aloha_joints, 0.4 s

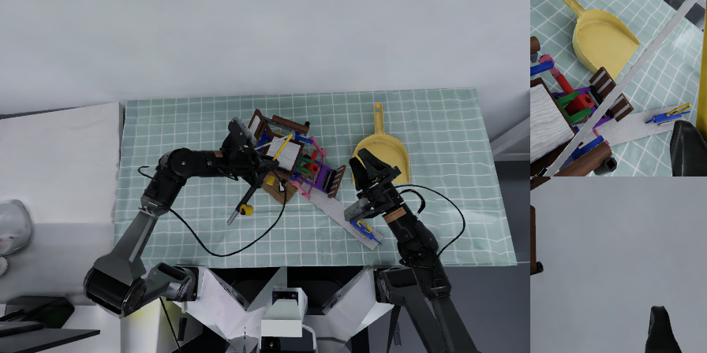R joints 9 42 -23 -49 -27 -24, 266 -178 340, 87 48 3, 13 -29 95, 37. L joints -23 79 -74 -51 60 40, 261 22 333, 19 -81 -55, -81 -45 38, 7. Camera 0 -11 1062, 30 6 -95, 1 -100 -6
[-0.403, 1.373, -1.290, -0.898, 1.041, 0.705, 0.07, 0.157, 0.740, -0.407, -0.853, -0.468, -0.416, 0.37]

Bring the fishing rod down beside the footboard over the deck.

[-0.410, 1.377, -1.289, -0.905, 1.031, 0.696, 0.00, 0.199, 0.865, -0.445, -1.071, -0.659, -0.514, 0.37]
